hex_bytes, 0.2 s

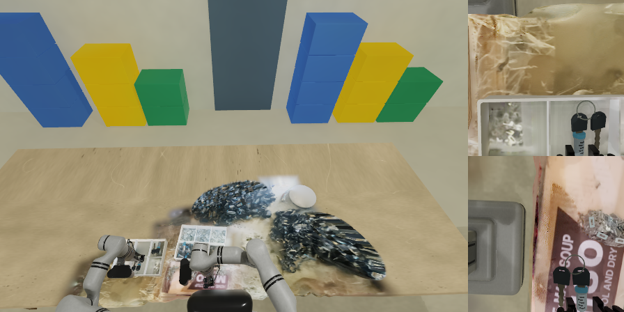R -93 1162 291, 7 100 1, -12 0 99, 25. L -465 1170 374, 0 99 13, -100 0 0, 21. Camera 1208, 1 73 68, 100 -1 0

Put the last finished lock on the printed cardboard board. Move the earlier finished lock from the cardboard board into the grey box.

74F8057137F67FB8A29947EF79C6AE83681E92A99C
